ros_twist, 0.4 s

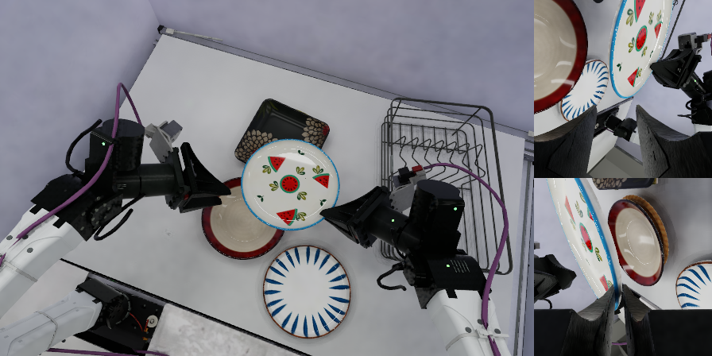R 325 -73 177, 35 74 -58, -26 -52 -81, 7. L 283 140 207, 50 -67 -55, 34 -43 83, 40. Camera 155 -5 774, 31 11 -94, 33 -94 0

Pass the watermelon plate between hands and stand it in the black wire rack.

right_twist: {linear: {x: 0.001, y: -0.001, z: 0.001}, angular: {x: 0.00, y: 0.00, z: 0.00}}
right_gripper: {position: 0.000}
left_twist: {linear: {x: 0.002, y: -0.001, z: -0.001}, angular: {x: -0.01, y: 0.01, z: 0.00}}
left_gripper: {position: 0.040}
